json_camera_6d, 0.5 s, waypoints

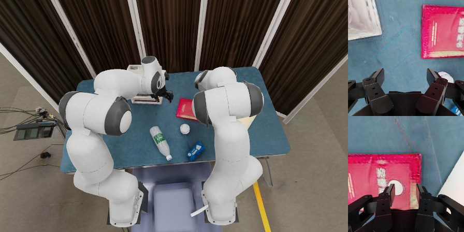R 228 -75 1256, -18 46 87, 95 29 4, 36. L -62 -93 1180, 18 53 83, 95 10 -28, 70. Camera 1118, -2 -51 -86
{"right": {"position": [0.228, -0.075, 1.256], "rotation": [0.238, -0.836, 0.494, 0.955, 0.294, 0.039], "gripper": 0.036}, "left": {"position": [-0.062, -0.093, 1.180], "rotation": [0.234, -0.840, 0.490, 0.955, 0.104, -0.278], "gripper": 0.070}}

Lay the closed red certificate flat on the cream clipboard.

{"right": {"position": [0.246, -0.038, 1.265], "rotation": [0.242, -0.837, 0.490, 0.941, 0.326, 0.091], "gripper": 0.036}, "left": {"position": [0.026, -0.093, 1.252], "rotation": [0.231, -0.841, 0.489, 0.956, 0.104, -0.273], "gripper": 0.070}}
